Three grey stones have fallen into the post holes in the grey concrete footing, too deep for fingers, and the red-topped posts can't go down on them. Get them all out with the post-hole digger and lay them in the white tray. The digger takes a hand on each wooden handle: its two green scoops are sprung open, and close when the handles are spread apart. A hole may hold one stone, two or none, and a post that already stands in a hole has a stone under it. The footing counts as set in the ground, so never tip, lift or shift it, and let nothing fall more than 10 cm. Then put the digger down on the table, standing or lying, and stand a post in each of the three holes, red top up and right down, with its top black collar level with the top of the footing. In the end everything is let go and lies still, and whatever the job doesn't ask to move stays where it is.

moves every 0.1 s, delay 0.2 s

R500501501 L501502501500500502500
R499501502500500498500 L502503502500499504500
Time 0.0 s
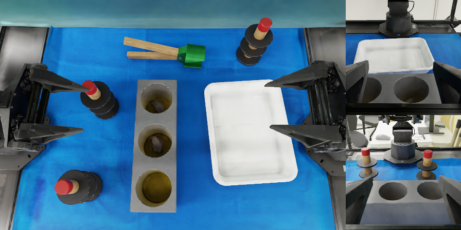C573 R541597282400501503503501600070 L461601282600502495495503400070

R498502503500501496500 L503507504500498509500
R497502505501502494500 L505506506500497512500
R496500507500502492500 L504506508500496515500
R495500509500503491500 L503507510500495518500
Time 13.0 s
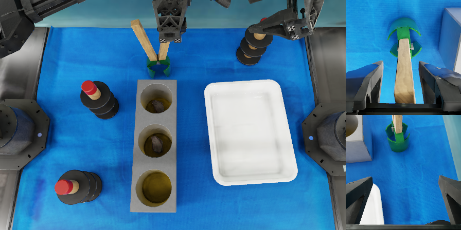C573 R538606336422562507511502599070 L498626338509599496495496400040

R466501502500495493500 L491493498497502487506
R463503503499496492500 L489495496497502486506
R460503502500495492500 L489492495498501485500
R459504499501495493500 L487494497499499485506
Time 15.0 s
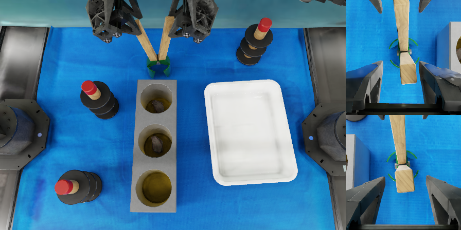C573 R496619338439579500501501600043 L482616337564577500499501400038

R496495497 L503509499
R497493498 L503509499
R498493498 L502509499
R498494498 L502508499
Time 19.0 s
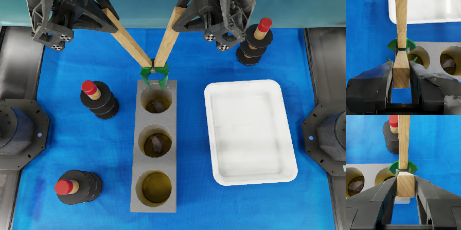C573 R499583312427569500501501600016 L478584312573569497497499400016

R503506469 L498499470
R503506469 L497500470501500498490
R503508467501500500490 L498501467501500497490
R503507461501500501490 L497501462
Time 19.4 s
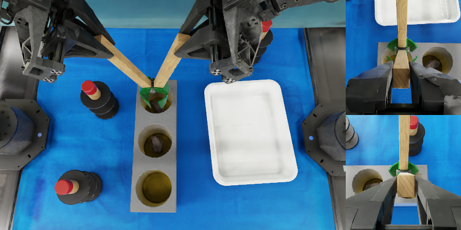C573 R501583299425567501502501600016 L477584299574567497497499400016

R502507471 L498500472
R502509476 L499501477502500498490
R502511479502500500490 L499503480
R502511478 L499503479
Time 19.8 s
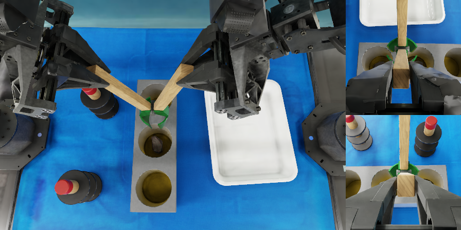C573 R501583287424565500502502600016 L476584288576565497497498400016

R501511482 L499503483
R501510489 L500502489
R501510492 L500503492502500499490
R501511493 L499503493
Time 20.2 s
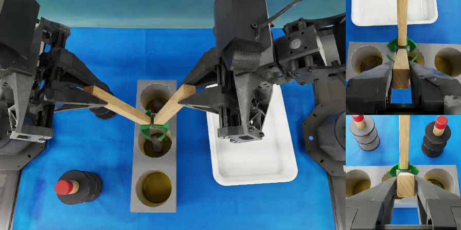C573 R502584280423564500502502600016 L476586280576565497497499400016

R500511492 L500503493
R500511493502500500490 L500503493
R500511493 L500503494
R500512495 L500504496
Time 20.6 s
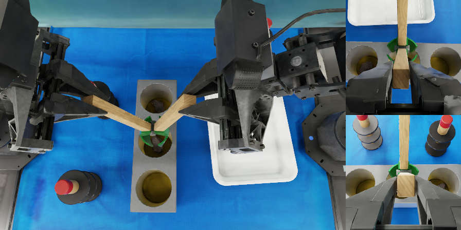C573 R502586277423564500502501600016 L475587277576564498497499400016

R500512496 L500503497
R500511499 L500502499
R500508500
R500507501
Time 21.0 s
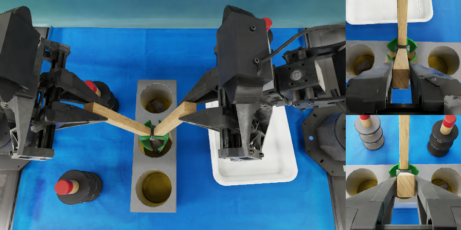C573 R502587275423563501502501600016 L475588275576565498497499400016

R500507501
R500507500 L501499501
R500506500
R500507500
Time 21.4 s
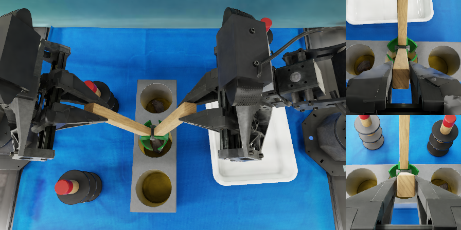C573 R502587275423563501502500600016 L475589276576565498497500400016

R500505499 L500498500
R499504500 L501498501
R500505499 L501498500
R499504500 L501498500
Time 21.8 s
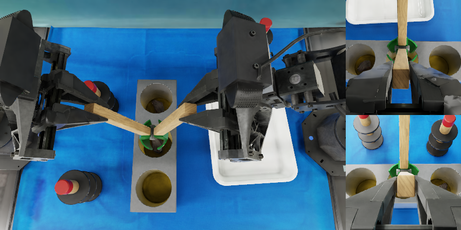C573 R502588275423563501502500600016 L475589276576565498497501400016

R499504500 L500499501
R499503500 L501498500
R499502500 L500498500
R499502500 L500499500
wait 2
L500498500
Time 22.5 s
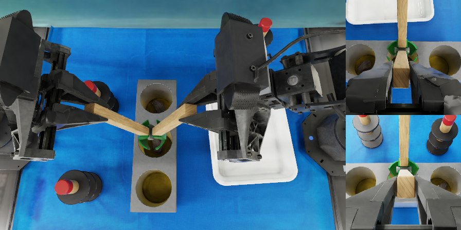C573 R502589275423564501502500600016 L475589276576565498497501400016

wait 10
R500503500 L501504500
R499508500 L502508499
R499518500500500498490 L504518499
R498526500501500496490 L505529500501500503490
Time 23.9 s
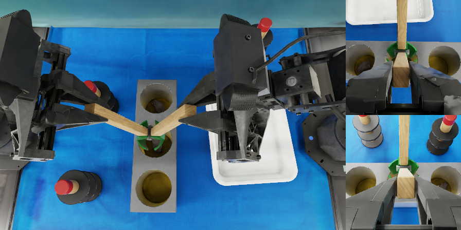C573 R502590275423564501502500600016 L476589275577564498497500400016

R492531500501500491490 L510534500502500509490
R487530499501500488490 L516535499502500513490
R485530500501500487490 L518538500501499515490
R485526502500501489490 L516532501501499513490
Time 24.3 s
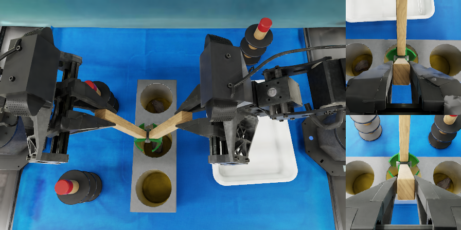C573 R500599275429570502501499600016 L478598275572569498497501400016

R489518502500501492490 L511523501500500509490
R493517502499501496490 L506519502500500505490
R496515503 L504517502
R497515503 L503516502
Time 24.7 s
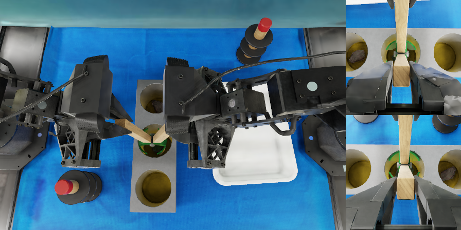C573 R497606274436577502501498600016 L482606274564577499497501400016

R499517504500501498490 L502517503
R499516505 L501516503
R500513504 L501514503
R500513505 L500514503
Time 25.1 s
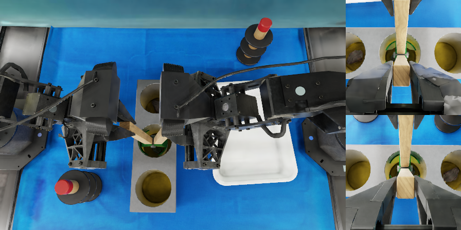C573 R495610274436577501501499600016 L483610274564577498496501400016

R501514504 L500514503
R501514504 L500514503
R501512504 L500512503
R501509504 L500510503
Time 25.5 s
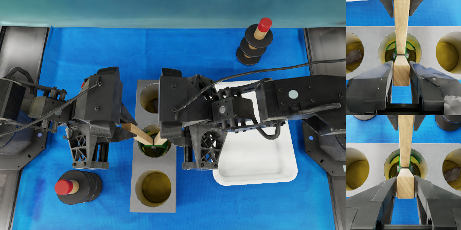C573 R495613274436577501501499600016 L483613274564577498496501400016

R501506504 L500507503
R500505504 L500506503
R500505504 L500506503
R501506504 L500505503
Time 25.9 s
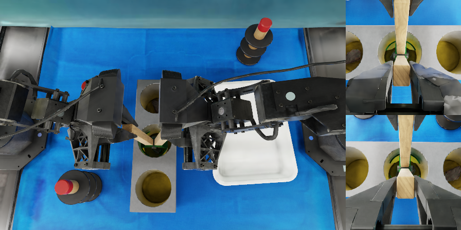C573 R495614274437577501501499600016 L483614274564577498496501400016

R501504504 L500505503
R501503503 L500503502
R501501502 L500502502
L500501502
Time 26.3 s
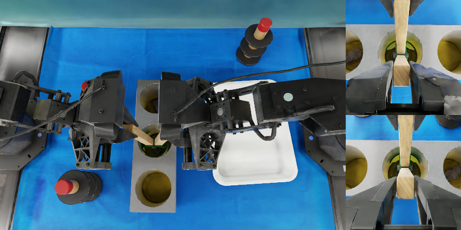C573 R495615274437578502501498600016 L483615274564577498496501400016

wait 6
R503500501500500502490 L497500500500500499490
R505500500500500504490 L495501500500500497490
R512500499500500510490 L489502499500500491490
R517501497500500514490 L484501498500500487490
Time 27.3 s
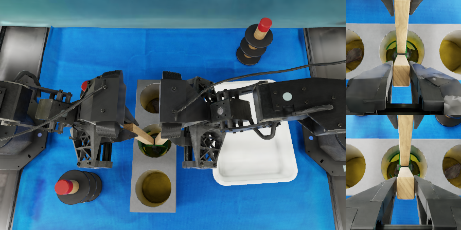C573 R496616275437577502501499600016 L483616275564577499497501400016

R521502496500499516490 L481503495500501484490
R522506494500499517490 L481505494500502484490
R518504494500498514490 L484506493501502486490
R514504493500498511490 L487505493501502489490
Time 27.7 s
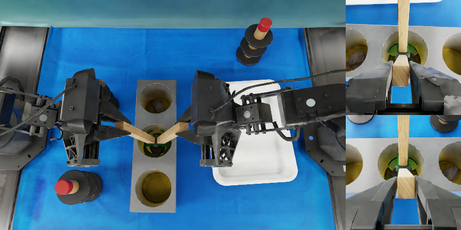C573 R502617276426567503503499600016 L478617276575566500499501400016

R509496493501498507490 L491498494501503494490
R505490494501498503490 L495491494501503498490
R504473494501498501490 L495478495
R504460495 L495465494
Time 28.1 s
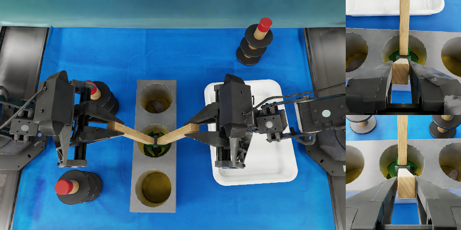C573 R506617276418557503504500600016 L476616276583555500499501400016

R504448495 L494453494
R504441494 L494447494
R504440494 L494445494
R504439494 L494445493
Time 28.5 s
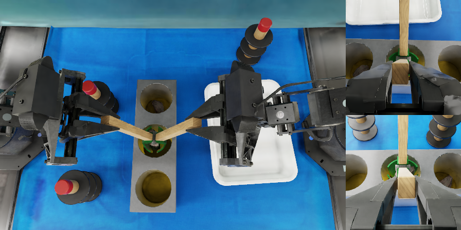C573 R506604276418558504504499600016 L476602276583556501499503400016

R504451494 L495457494
R504461494500498502490 L495467494
R504475494500498502490 L496481494
R505484494500498502490 L497491494
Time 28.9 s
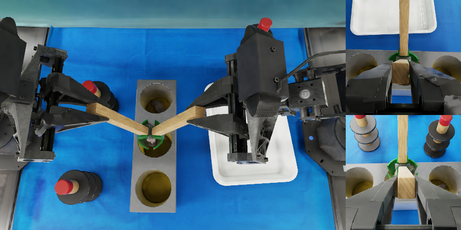C573 R505590276418558504504499600016 L475587276583556501499502400016

R505489495 L497496493
R505490494 L497496494
R505490494 L497497494
R505490494 L497496494
R505489494 L497497494
R505490494 L497497494
R505490494 L497497494
R505490494 L497497494
R505490494 L497497494
R505489494 L497497494
R505490494 L497497494
R511490495 L503497494
R517490496 L508498495
R530491497501498501490 L521498497
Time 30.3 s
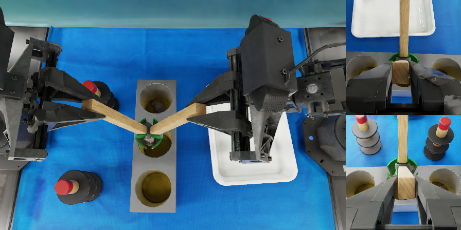C573 R505588276418557503504500600016 L475586276583555501500502400016

R541491499501498502490 L531498498500502500490
R536492498501497502490 L526499498
R536492499501497502490 L526500497
R541494499501498502490 L530500498500502500490
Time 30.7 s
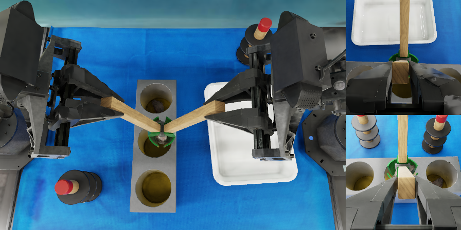C573 R515588277418557504504499600016 L484585277584555501500502400016

R546496500501498502490 L535502499
R547499500501498502490 L536505499
R547504499501497502490 L536509498
R545507499501497501490 L534512498
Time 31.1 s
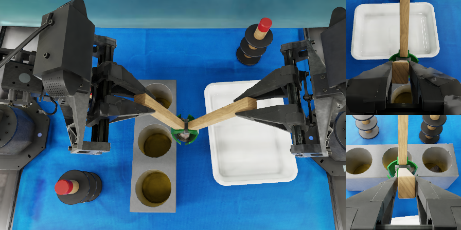C573 R527588278417556504504499600016 L497586279584554501499502400016

R543511499500497501490 L532517498
R541515500 L530520498
R540518500 L529522499
R538523500 L528526499
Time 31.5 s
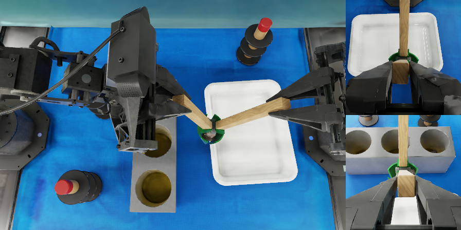C573 R541593279417555503503500600016 L510592280585553500499502400016

R536525500 L526527499
R531523500 L521527498
R525528500 L516531498
R522534499 L512536498
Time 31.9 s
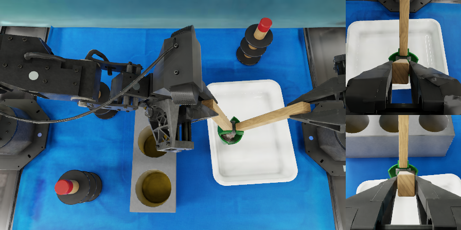C573 R552601280416555503503500600016 L522600281585553500499502400016

R515526499 L506528497
R510526498 L500529496
R507528498 L497531495500501503490
R502526498501498496490 L498528495500501505490
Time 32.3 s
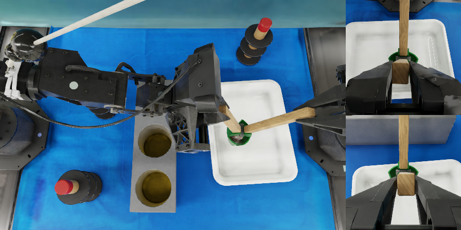C573 R558610281416554503503500600016 L527609282585552500498502400016

R498519497501499494490 L499522495500501508490
R491509498501499489490 L504512495500501513490
R484502497501498484490 L510503495500501516490
R479490497501498484490 L516490494499501516490
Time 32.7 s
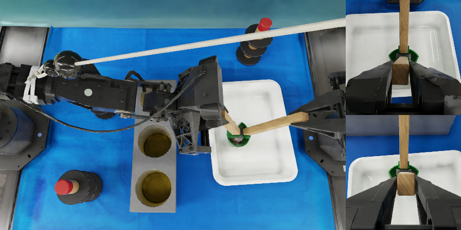C573 R558618281419559503503499600016 L528618282581559500498502400016

R477481497500498485490 L517483494499501515490
R483476497500498489490 L514477495499501511490
R488473497500498493490 L510474495499501507490
R497475498501498498490 L510475495500501503490
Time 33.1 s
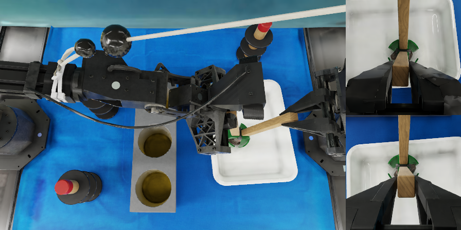C573 R553615281433574503503499600016 L534615282568573500498502400016

R504477498 L511478496
R510482498 L515482497
R514486499 L518486497
R513481499 L515482497
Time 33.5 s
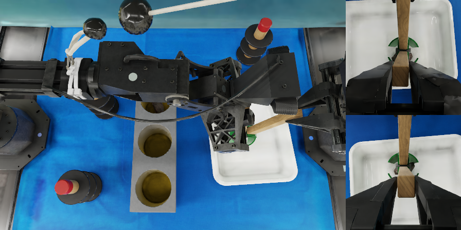C573 R555610281436576503503499600016 L538611282566575500498502400016

R511477500500498503490 L512476497
R502463501500498504490 L499463499499502497490
R495453503501498505490 L489454500499502496490
R482445505501498507490 L474445503500502495490
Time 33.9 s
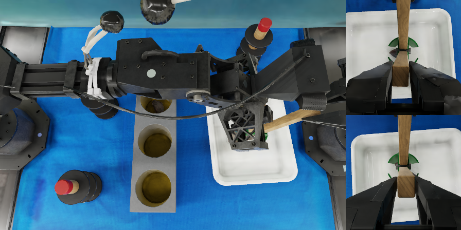C573 R560605282435576503503499600016 L543606282566575500498502400016

R472440507501498508490 L461440505500501494490
R466451509501499508490 L455449508500501494490
R464464510500499507490 L454463508499501495490
R465474509500499506490 L457473507499501496490
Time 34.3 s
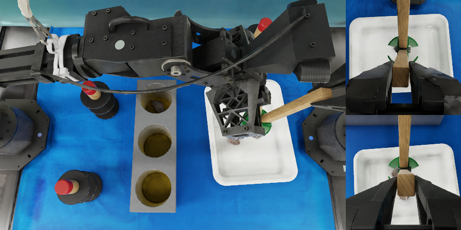C573 R554590285432573503503498600016 L534591285570572500498502400016

R463480510501498505490 L456479509500501496490
R461485510501498505490 L455484508500501496490
R459488511501499505490 L453488509500501496490
R470489506500499504490 L465488505499501497490
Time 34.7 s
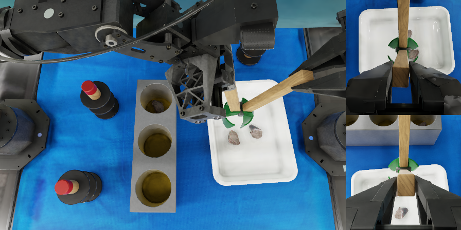C573 R544586288430571503503499600016 L523587289571570500498502400016

R470491507500499504490 L465490506499501497490
R466492508500498504490 L461491507500501496490
R461492511501499505490 L455490509500501496490
R470492507501499504490 L466490506500501496490
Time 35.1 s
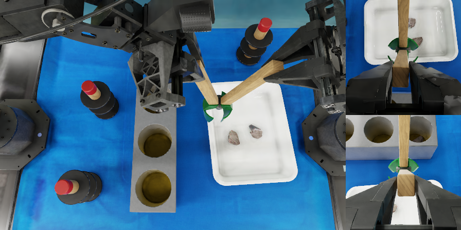C573 R532586293428570503503499600016 L509587293572569500498502400016

R470492506501498504490 L466492505500501496490
R466493507501498504490 L463492506500501496490
R461493510501498504490 L457492508500501496490
R470493506500499503490 L467493505500502497490
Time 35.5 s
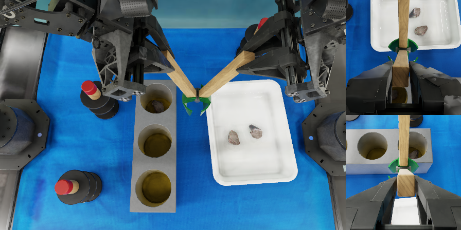C573 R522586297426568503503499600016 L497586297574567500498502400016

R473494505501499503490 L470494503499502496490
R473496504501498503490 L472497503499501497490
R473496505501498503490 L473498502499501497490
R477495503501498503490 L477497502500501497490
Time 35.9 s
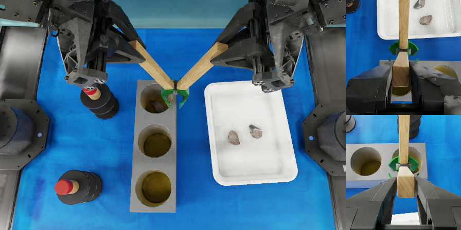C573 R514587300426567503503499600016 L488586300575566500498502400016

R484494501501498503490 L484498499
R487495499501498503490 L488500498
R488495500501498503490 L489500498
R488496499501498503490 L490501498
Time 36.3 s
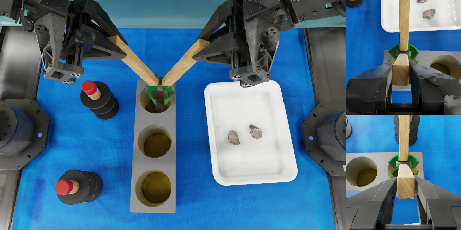C573 R508588302425566503503499600016 L481586302576565501499503400016

R489494499501498503490 L491500497
R489494499501499503490 L492501497
R490494498501499503490 L493500497
R492495498501498502490 L495501496
